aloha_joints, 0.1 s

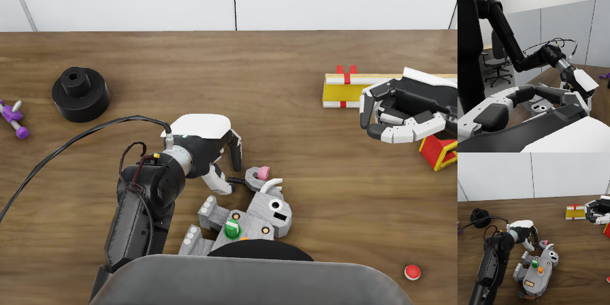R joints -35 -36 21 23 34 3 54, 446 -148 180, -49 87 2, 87 49 -3, 0, tips -5 135 174, -4 152 172, -14 122 115, -33 124 111, -52 127 109. L joints -18 -4 -8 2 69 11 -56, 475 38 9, -15 -43 -89, 96 -26 -4, 25, tips 9 119 180, 7 164 176, 17 123 114, 36 124 110, 55 127 108. Camera -5 -6 864, 52 5 -85, 0 -100 -6
[-0.313, -0.062, -0.132, 0.026, 1.199, 0.193, -0.972, 0.24, 0.009, 0.119, 0.180, 0.007, 0.164, 0.176, 0.017, 0.123, 0.114, 0.036, 0.124, 0.110, 0.055, 0.127, 0.108, -0.615, -0.627, 0.370, 0.406, 0.587, 0.053, 0.939, 0.00, -0.005, 0.135, 0.174, -0.004, 0.152, 0.172, -0.014, 0.122, 0.115, -0.033, 0.124, 0.111, -0.052, 0.127, 0.109]

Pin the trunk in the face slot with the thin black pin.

[-0.314, -0.059, -0.133, 0.029, 1.196, 0.195, -0.986, 0.22, 0.009, 0.119, 0.180, 0.007, 0.165, 0.176, 0.017, 0.123, 0.114, 0.036, 0.124, 0.110, 0.055, 0.127, 0.108, -0.615, -0.627, 0.370, 0.406, 0.587, 0.053, 0.939, 0.00, -0.005, 0.135, 0.174, -0.004, 0.152, 0.172, -0.014, 0.122, 0.115, -0.033, 0.124, 0.111, -0.052, 0.127, 0.109]
